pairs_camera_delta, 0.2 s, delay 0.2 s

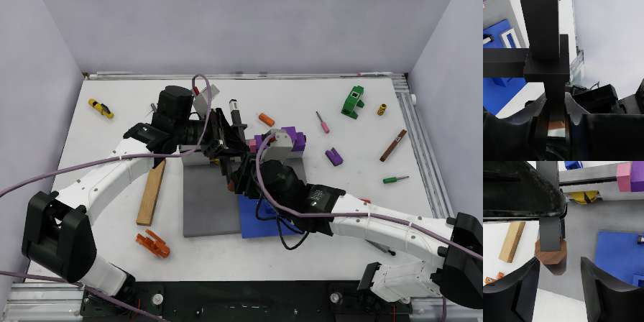R 5 34 857, -44 -44 78, 87 3 50, 43. L 2 -30 848, 86 -1 50, 47 -34 -82, 16. Camera 954, 0 -52 -86

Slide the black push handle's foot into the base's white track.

R: position x=-9 y=-3 z=+7 rotation rx=+0.3 ry=-0.5 rz=-1.9 grip=+1 | L: position x=+0 y=+0 z=+0 rotation rx=-0.1 ry=-0.1 rz=-0.1 grip=-16
